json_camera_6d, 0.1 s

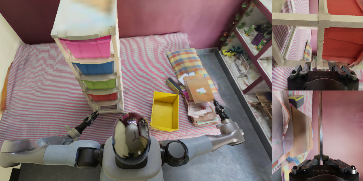R 660 84 1273, -19 -80 56, -3 -57 -82, 7. L -303 177 1176, 64 -63 43, 0 -57 -82, 42. Camera 1313, 2 -52 -86
{"right": {"position": [0.660, 0.084, 1.273], "rotation": [-0.980, 0.179, -0.084, -0.034, -0.568, -0.822], "gripper": 0.007}, "left": {"position": [-0.303, 0.177, 1.176], "rotation": [-0.765, -0.531, 0.365, -0.001, -0.566, -0.825], "gripper": 0.042}}

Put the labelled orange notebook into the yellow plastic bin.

{"right": {"position": [0.658, 0.064, 1.262], "rotation": [-0.976, 0.195, -0.095, -0.028, -0.549, -0.835], "gripper": 0.000}, "left": {"position": [-0.303, 0.177, 1.176], "rotation": [-0.765, -0.531, 0.365, 0.000, -0.566, -0.824], "gripper": 0.043}}
